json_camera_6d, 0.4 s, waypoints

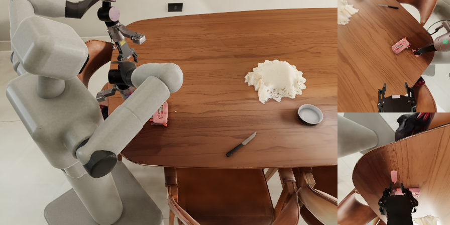R -144 14 1363, 16 60 79, 15 -80 58, 32. L -179 -224 1411, 27 72 63, -60 64 -47, 70. Camera 1162, 0 -59 -81
{"right": {"position": [-0.144, 0.014, 1.363], "rotation": [-0.976, -0.029, 0.215, 0.151, -0.802, 0.578], "gripper": 0.032}, "left": {"position": [-0.179, -0.224, 1.411], "rotation": [0.751, 0.250, -0.612, -0.601, 0.643, -0.475], "gripper": 0.070}}

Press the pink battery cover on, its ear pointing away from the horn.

{"right": {"position": [-0.151, 0.026, 1.371], "rotation": [-0.982, 0.032, 0.184, 0.083, -0.808, 0.584], "gripper": 0.033}, "left": {"position": [-0.180, -0.223, 1.411], "rotation": [0.750, 0.251, -0.612, -0.602, 0.643, -0.474], "gripper": 0.071}}
